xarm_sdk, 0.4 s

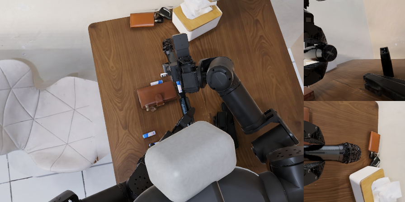R 533 -142 142, 57 -2 -82, -4 -100 0, 36. L 342 -145 134, 61 -79 -9, 7 16 -98, 35. Camera 18 96 1408, 30 -9 -95, -29 -96 0
right.set_servo_cartesian([532.8, -142.4, 141.5, 179.9, -34.8, -2.4])
right.set_gripper_position(333)
left.set_servo_cartesian([341.6, -145.1, 133.7, -95.2, 8.7, -143.1])
left.set_gripper_position(320)

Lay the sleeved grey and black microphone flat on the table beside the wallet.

right.set_servo_cartesian([532.9, -142.4, 141.6, 179.9, -34.9, -2.4])
right.set_gripper_position(0)
left.set_servo_cartesian([355.4, -145.0, 133.1, -95.3, 8.7, -142.9])
left.set_gripper_position(0)
